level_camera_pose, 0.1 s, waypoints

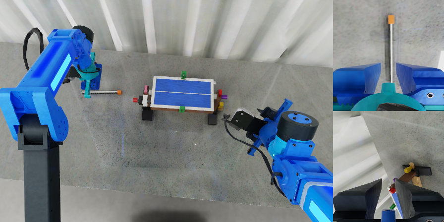R 260 565 221, 3 65 76, -39 71 -58, 23. L -255 690 389, 0 100 2, -1 2 -100, 25. Camera 750, 0 92 38, 100 0 0
R565641305503565576461571442023 L436672347500600502499502400025

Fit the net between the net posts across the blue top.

R565641305503564576460571442024 L436675347500600500501500400025
